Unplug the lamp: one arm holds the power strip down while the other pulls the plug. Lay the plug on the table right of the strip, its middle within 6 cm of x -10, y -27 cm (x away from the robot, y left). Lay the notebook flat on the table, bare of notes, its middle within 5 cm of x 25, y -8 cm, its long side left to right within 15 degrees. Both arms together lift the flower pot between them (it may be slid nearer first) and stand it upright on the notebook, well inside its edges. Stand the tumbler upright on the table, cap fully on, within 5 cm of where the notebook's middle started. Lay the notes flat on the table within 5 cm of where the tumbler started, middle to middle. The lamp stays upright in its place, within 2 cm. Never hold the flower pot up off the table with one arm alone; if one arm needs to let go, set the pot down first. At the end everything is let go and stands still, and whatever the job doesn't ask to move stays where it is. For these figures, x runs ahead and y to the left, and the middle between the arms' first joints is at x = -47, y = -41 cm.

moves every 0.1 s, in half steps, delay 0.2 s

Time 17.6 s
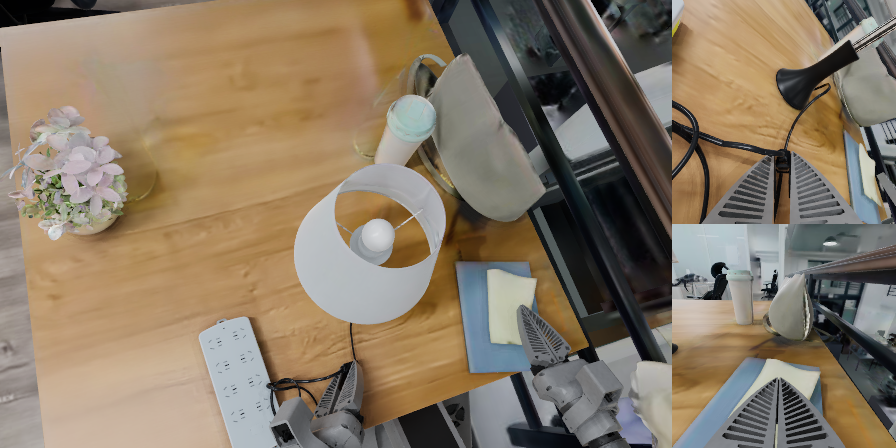C569 R622707288475538589596499527000e657655129 L540713259536560572567430525017e484627124

R499496502
R499496502
R497496501
R497496501
R499496502
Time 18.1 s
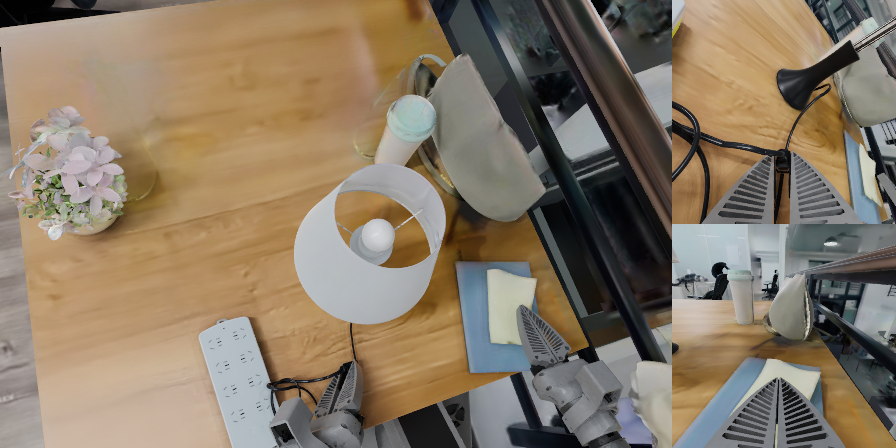C569 R622707288475538589596499527000e658655129 L539714259535560572567430525017e484627124

R499496502
R499496502
R499496502
R499496502
hold
R497516510 L500500500501500498518
R495536515 L500500500501500498518
R499538510 L501500498500500500516
R503528505
R479514508502498501500 L493488477
R453506514500494500500 L485474455
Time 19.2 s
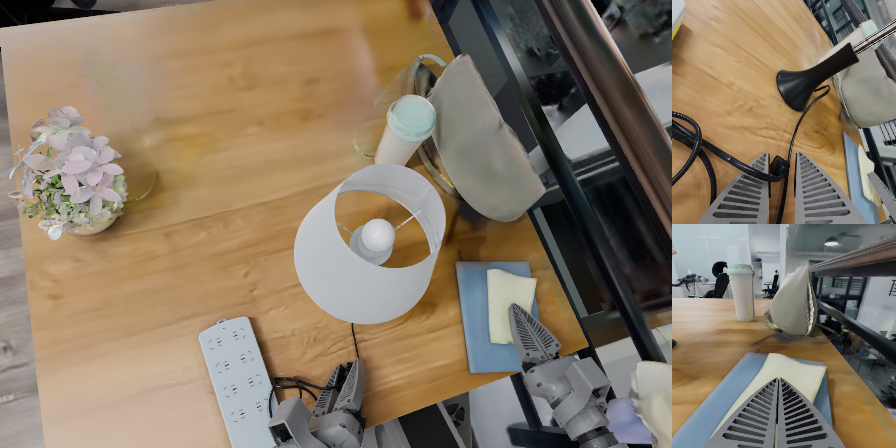C569 R621713289475538589596500527000e657658132 L539713259536559572566429525032e484626122

R434506521500492500500 L493478437
R433508525499490497500 L498484434
R449508521499492497500e498528533 L500490449
R452510526499492497500 L497486451
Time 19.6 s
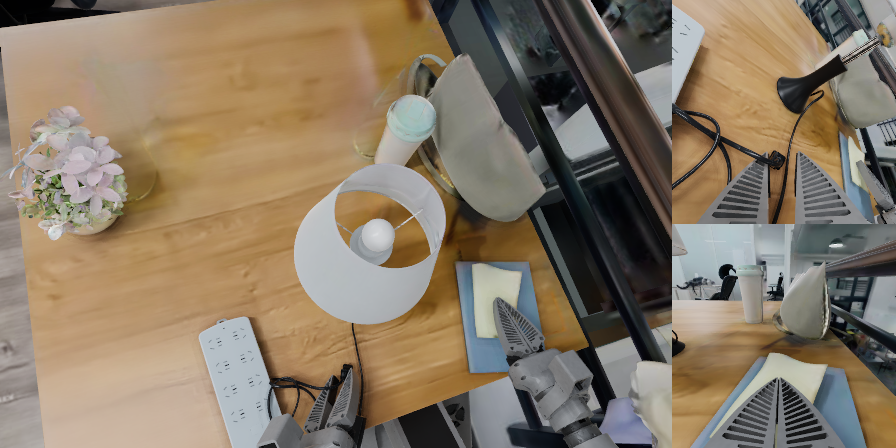C569 R611713293471536589595500531000e655662135 L535707253535559573567430525033e487623114

R443512534499490497500 L491476449
R450512530498492499500 L496484455
R454512533501492498500 L494470467499500510500
R449512542501490498500 L485446474501500521500
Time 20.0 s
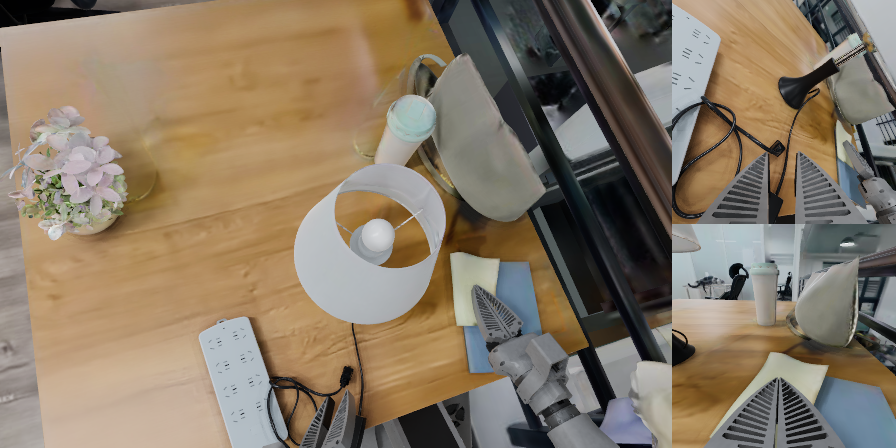C569 R600713300466537587593500536000e653669144 L533703244535559572567430525033e493619104

R457512536499492497500 L493454477501502517500
R458512539496492499500 L493456483498502518500
R454512546498490499500 L487442489500500527500e523498476
R462510540499492497500 L494450492501500523500e521508480
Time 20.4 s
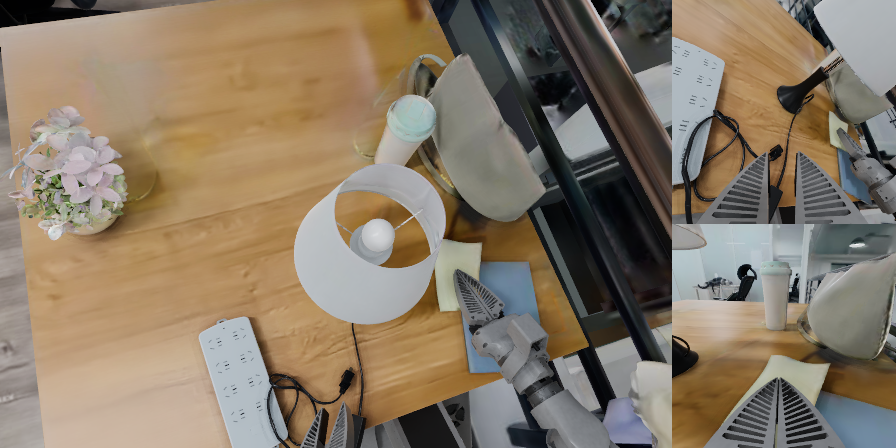C569 R591714308462536585591500541000e650674154 L528692241526563573576440524033e498616097

R466508546499492497500 L482452503503500524500
R462508553498490499500 L468452509503498528500
R470506547498492499500 L477464507503498522500
R474506548498494499500 L467478517506494521500e499514504
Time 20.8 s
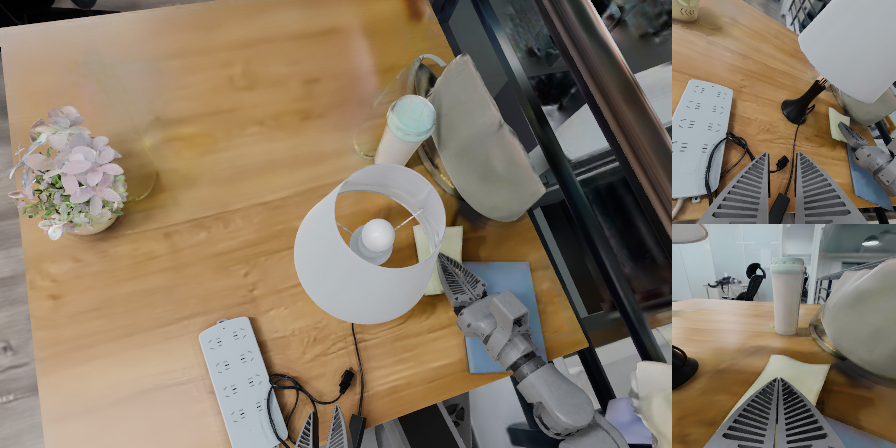C569 R583714317456536582588500547000e647678165 L523683241512566574586456525033e500615095

R470506555498492499500 L445484526507490525500e492518512
R473502552501492498500 L450484526505492523500
R476502549501494498500 L451490528506492521500
R475504551500494500500 L443496532508490521500
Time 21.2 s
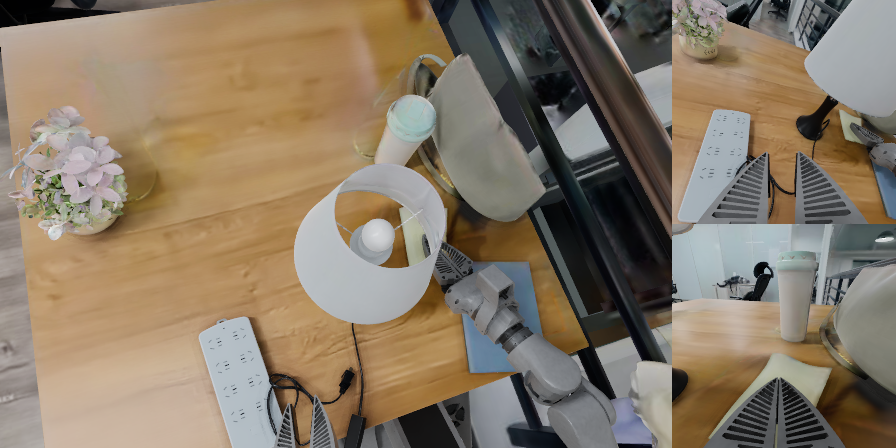C569 R577715327452537580586499552000e645681177 L513679245498564577591469529033e499617097

R476502555500492500500 L441496533508490521500
R480496550500492500500 L437498532506488521500
R483492545 L436500536506488521500
R485490541498496499500 L435498538508490521500
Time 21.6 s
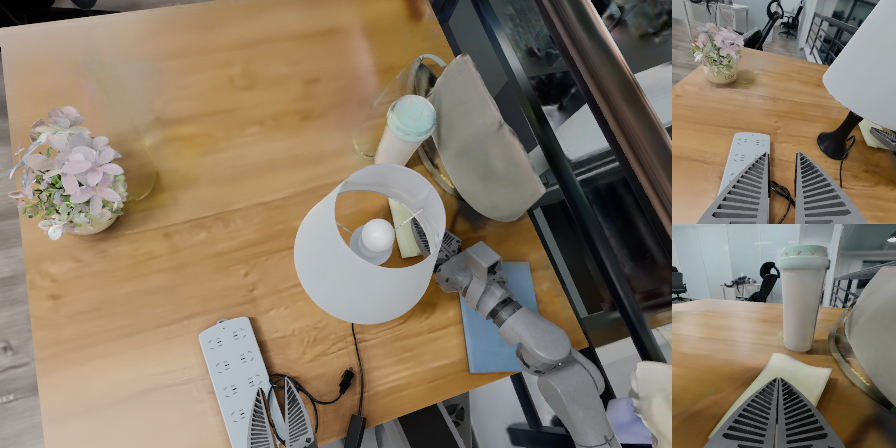C569 R571715336448537577583500556000e643682188 L501680251482559579592481535033e495619101

R489494526 L461496523504494514500
R506484500 L461500523503494511500
R518480476 L447504533504492514500
R523476468500502500500 L435504540507490517500
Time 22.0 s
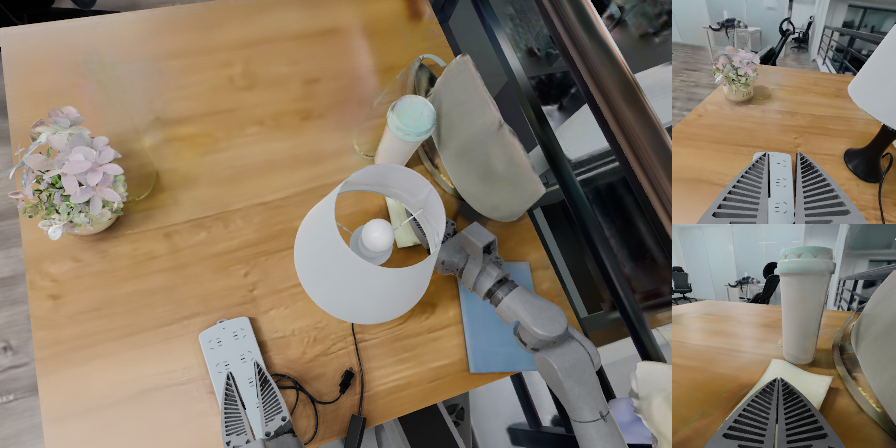C569 R569712341447537576582500558000e642682194 L492680256471554579591490540033e491621108

R516490478 L460498527505494510500
R526502466499504497500 L462498528504494508500
R540506448499506497500 L448506536505494510500
R546512435499506497500 L438506543507492511500
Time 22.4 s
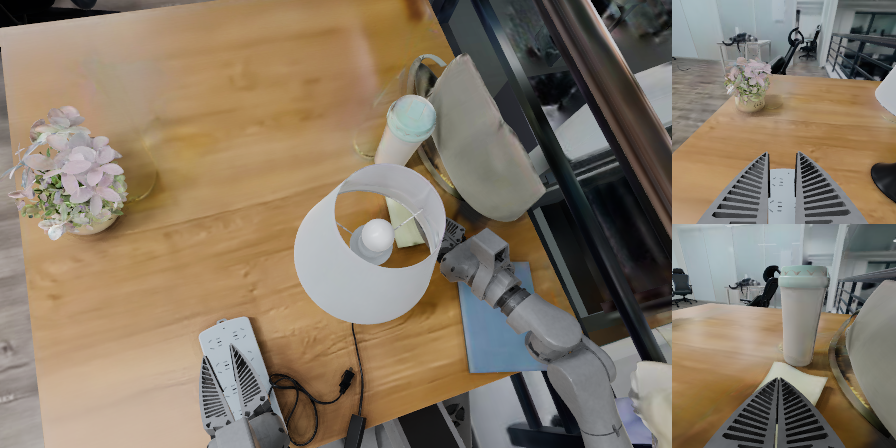C569 R573708336447536577582500557000e644682188 L482682262463549579590496544033e487622115

R533514456 L461500529504494508500
R535512457499504497500 L460498533504496506500
R544506449501506498500e512488430 L451508541504496506500
R549508438501508498500e516484419 L440508548506494506500
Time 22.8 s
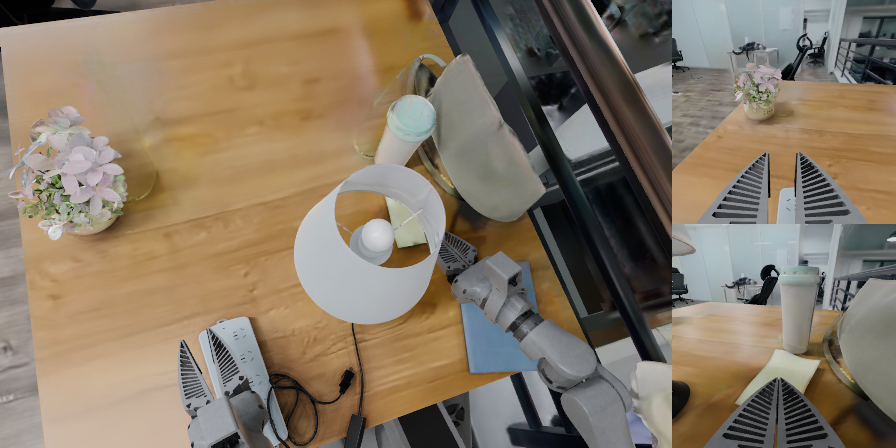C569 R578708325449537578584500555000e647681177 L473685269457545579588499548033e483623122

R531510455 L461496536504496506500
R533510456 L459494537505496504500e496522524
R539506445498504499500 L453508542505496504500e497536528
R548508436499506497500 L440506550507494504500
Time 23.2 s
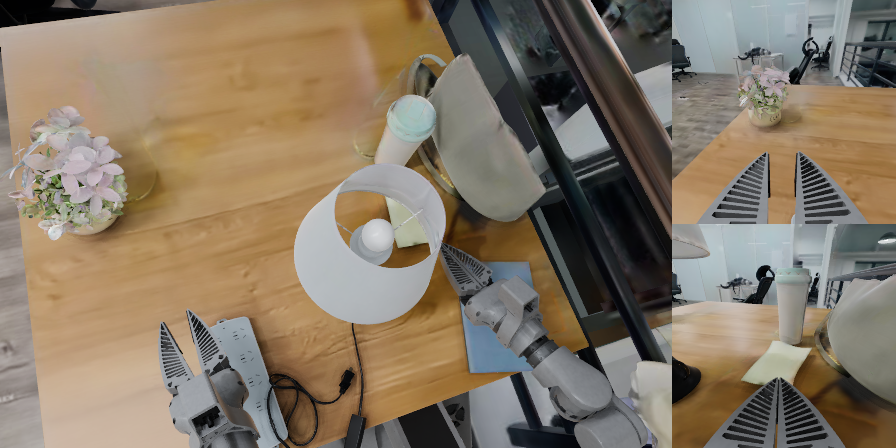C569 R585708316452537579585500552000e650679165 L464688275454542578586501550033e481625130

R533508456 L459494537506496502500
R533510456499506497500 L459490537506496502500
R541506446501506498500 L453506542505496504500e503538530
R545508433500506500500 L440504550507494504500e505546535
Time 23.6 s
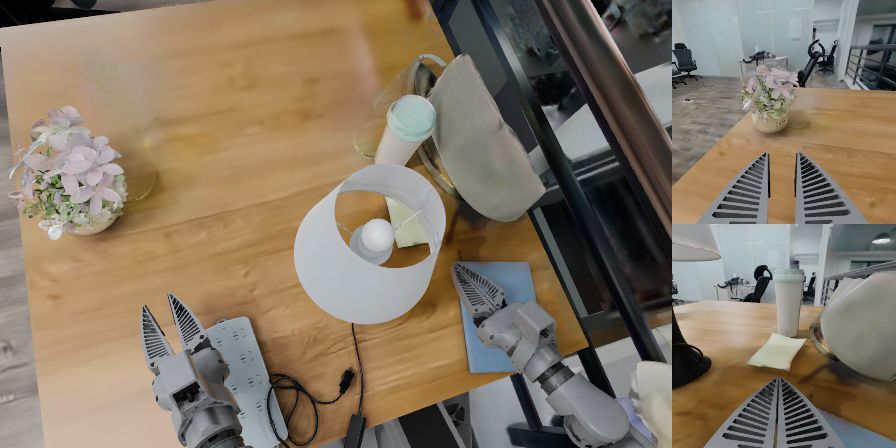C569 R592709306454537581587500549000e654674154 L456691282451540578585501553033e480631136

R532510454 L461500536506496502500
R528510465 L461498536506496502500
R527504469499504497500 L459510537
R525504468 L454504538506494502500
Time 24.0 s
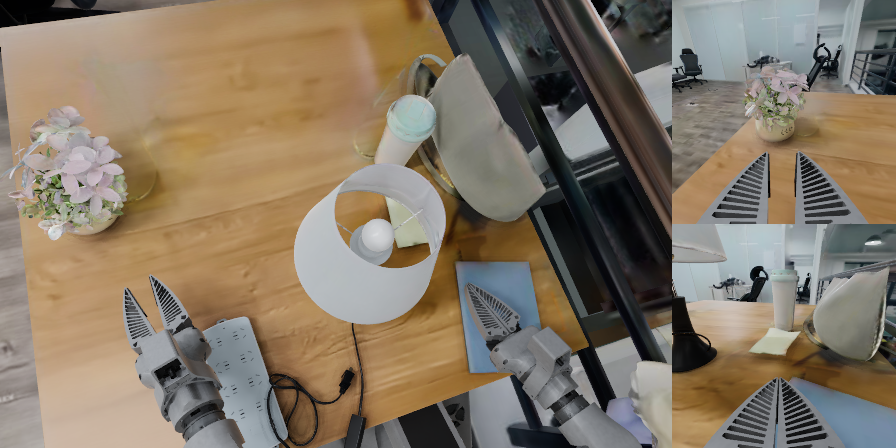C569 R598709297456536582588500547000e658669144 L447694290448536578584501555033e481637142

R519504473 L460500531506496502500
R512504481 L478500522
R509504492 L480498517502498501500
R507502498 L484504516
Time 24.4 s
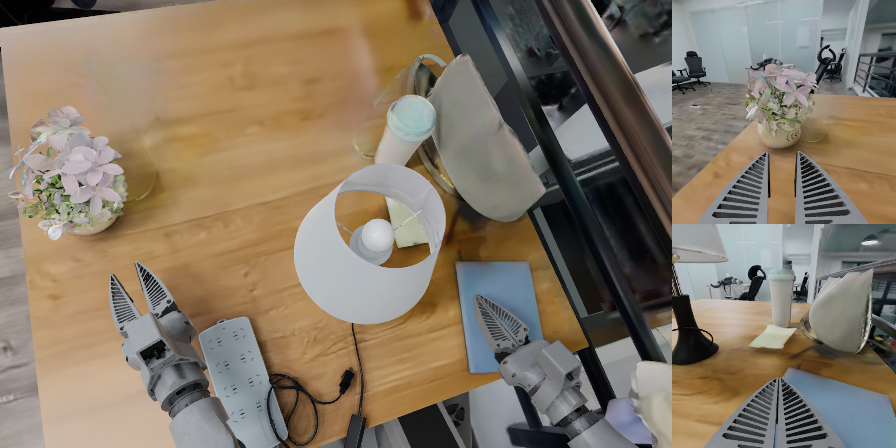C569 R601709292457537582589500546000e659665139 L440695296446534577582501557033e481641147

R506502500 L485504514502498501500
R504502499 L486504510
R504502499 L491502510
R504502499 L491500510
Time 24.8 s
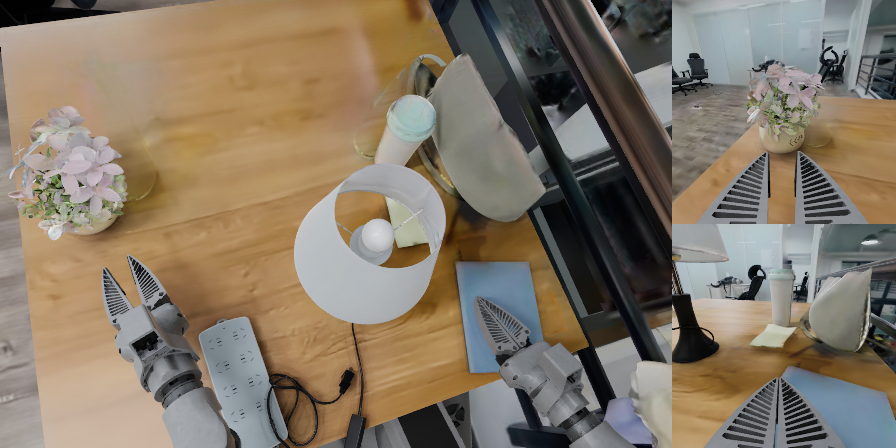C569 R601709292457537582589500546000e660665139 L437697298445533577582501558033e482642149

R504502499 L493502508502498501500
R504502499 L491502508
R504502499 L491502508
R504502501 L494500506
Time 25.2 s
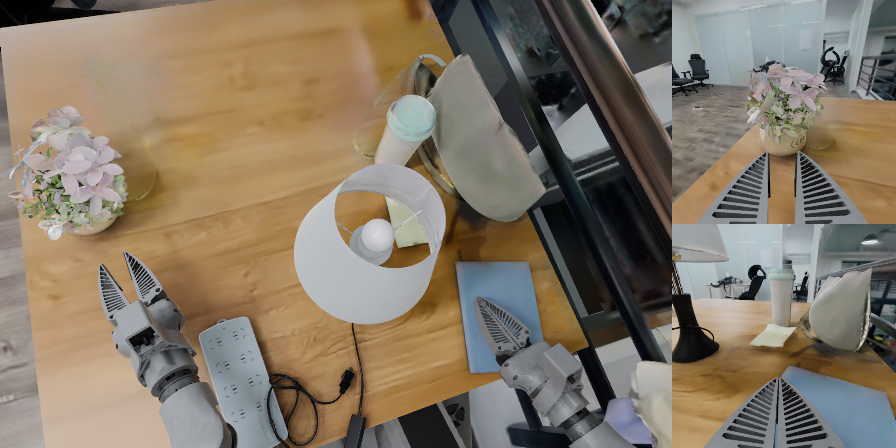C569 R601710291457537582589500546000e660665139 L435697300445532577581501558033e482643151

hold
hold
hold
hold
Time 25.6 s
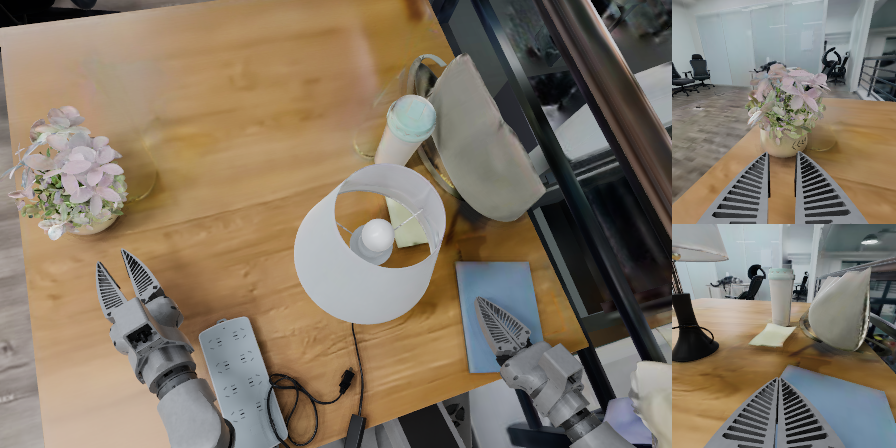C569 R601710292458537582589500546000e660665139 L434697300445532577581500558033e482644153

R496516501 L488510519500500500540
R490532499 L473520539500500500540
R488530498500498500500 L460520552500498500540
R488522498 L456518557500498500540
R492510499 L473508538503500499540
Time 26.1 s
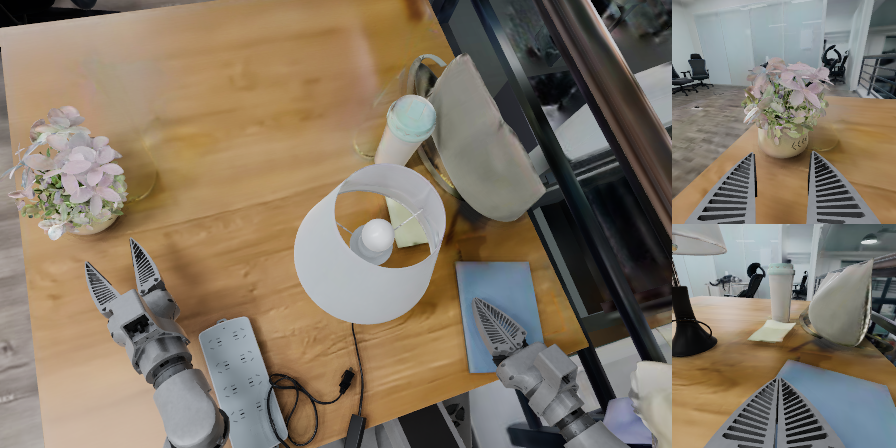C569 R601714292458538583589499546000e659665139 L431701305445532577581501558074e483646157

R494510500 L475506538503500499524
R496514499 L469514545500500500510
R504514489 L465510550
R513512479 L466500546
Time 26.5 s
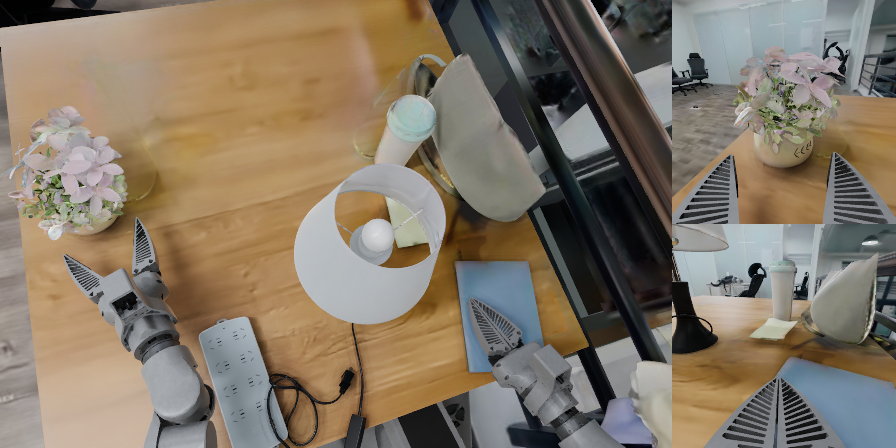C569 R600715292457536583589499546000e660665139 L424706314445533577582501558118e485648168

R517512472498502499500 L471500543
R518512470 L473498539
R520512471496504499500 L473498539
R522512471 L473498539
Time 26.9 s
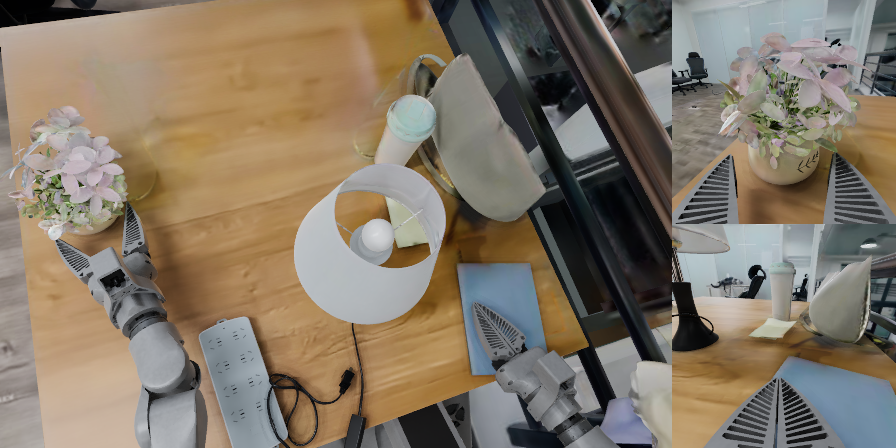C569 R603715289458536583589499546000e661663137 L418708322445533577581501558119e487647179

R522512471496504501500 L475498538
R522512471 L475498538
R521512473498504499500 L486496525
R521512473 L496490513
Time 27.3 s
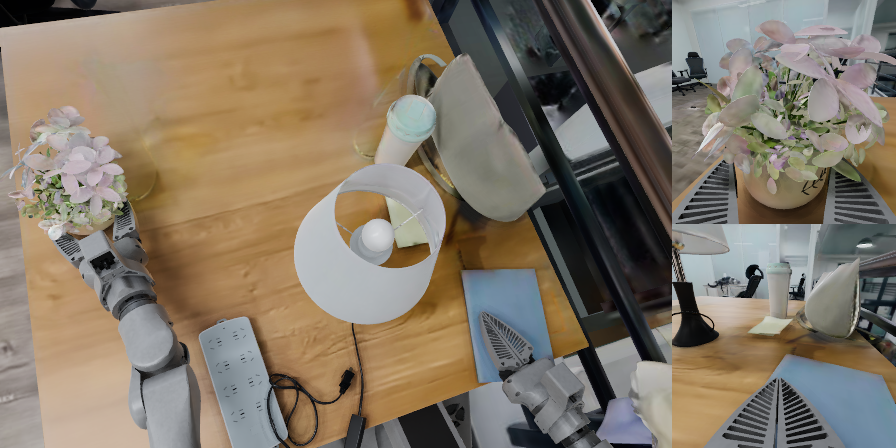C569 R606715284459536584590499544000e662659132 L413709329445533577581501558119e489645189

R520512471496504499500 L501494504
R522512471
R522512471496504499500
R522510471
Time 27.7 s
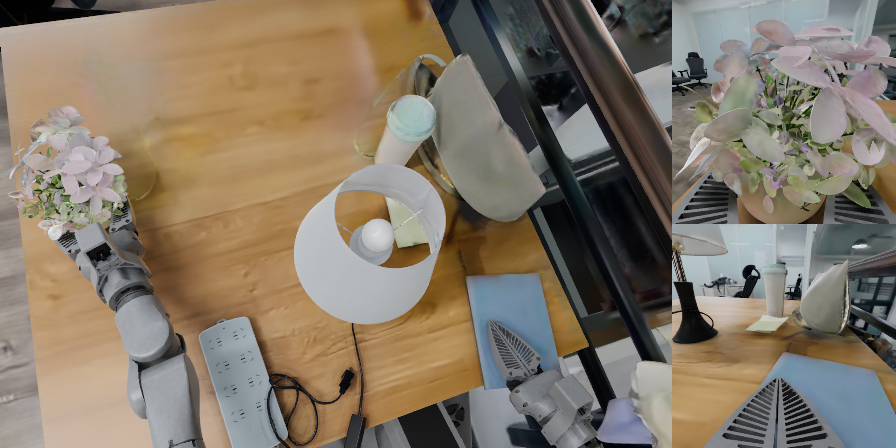C569 R610715280461536585591499542000e663655129 L413708331445532577581501558119e490643193

R522512471497504501500
R521512473
R521512473498504499500
R522512471
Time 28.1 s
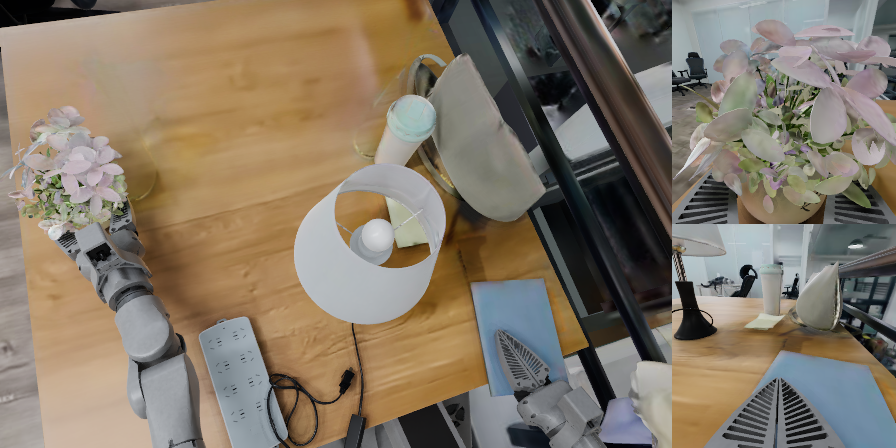C569 R614715276463536586592499540000e664650125 L413708331445532577581501558119e490643193

R520512471496504499500
R522512471496504499500
R513486473499500497500
R504462474501496496500
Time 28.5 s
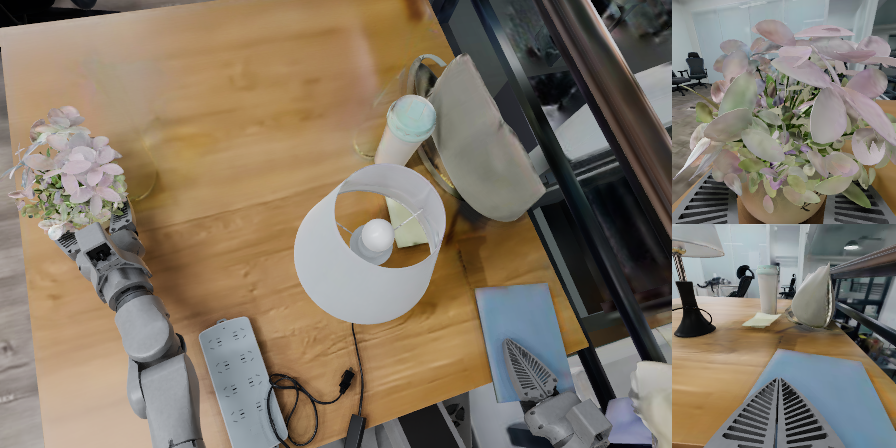C569 R618715271465536587593499538000e666645122 L413708331445532577581501558119e490643193

R493466470509486490500
R484488463516478484500
R479502460518474483500
R477504459520472483500
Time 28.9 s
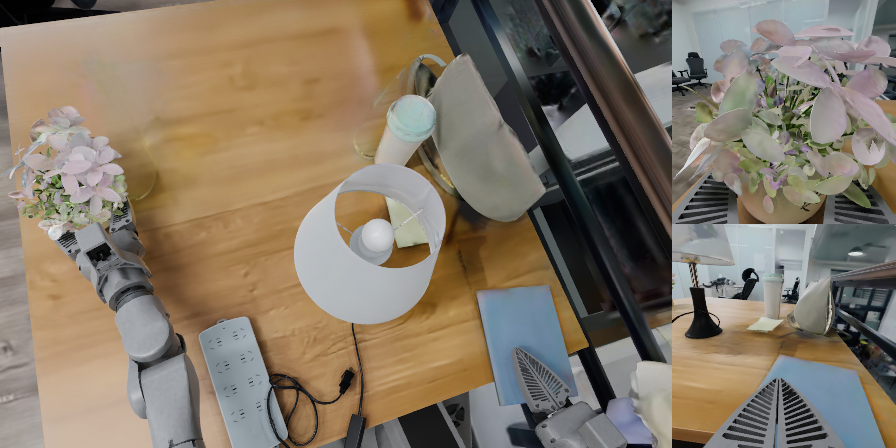C569 R617710266461533586589491544000e670641120 L413708331445532577581501558119e490643193

R479504460521472481500
R477504459519474481500
R479502460518474483500
R481502462520474483500
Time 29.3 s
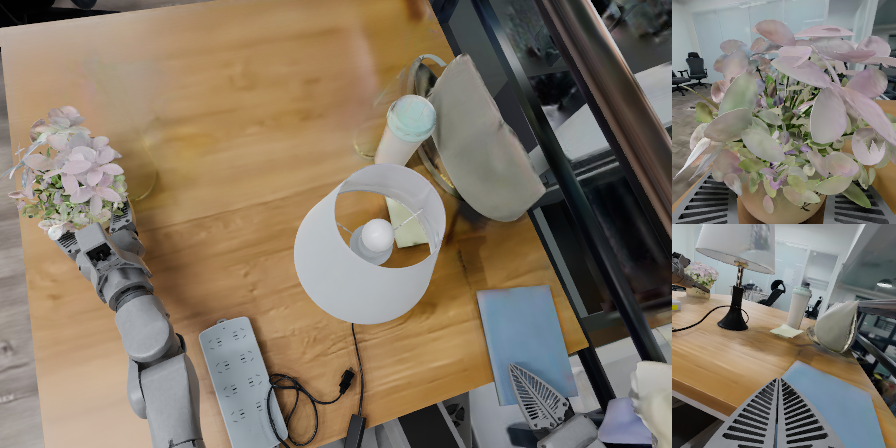C569 R613710259449526582577472557000e678640122 L413708331445532577581501558119e490643193

R481502462520474483500
R481502462520474483500
R480500464521474481500
R481500467518476483500
